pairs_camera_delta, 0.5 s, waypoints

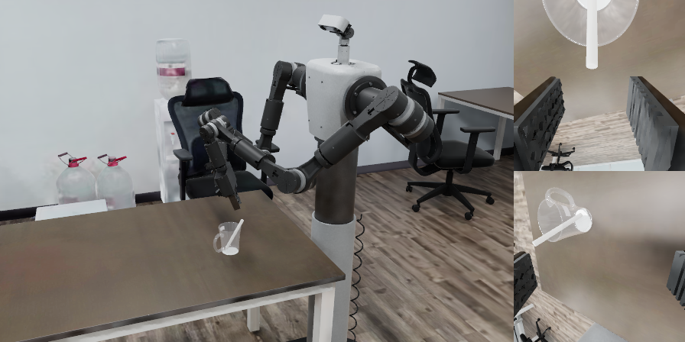R -147 39 2025, 9 96 -26, -28 28 92, 80. L -73 119 1848, 36 88 31, 3 -35 94, 38. Camera 939, 0 -94 -34

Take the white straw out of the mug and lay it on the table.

R: position x=+0 y=-1 z=+0 rotation rx=+0.5 ry=-0.1 rz=-0.1 | L: position x=+6 y=+36 z=+7 rotation rx=+0.1 ry=-2.8 rz=+3.5 grip=-1
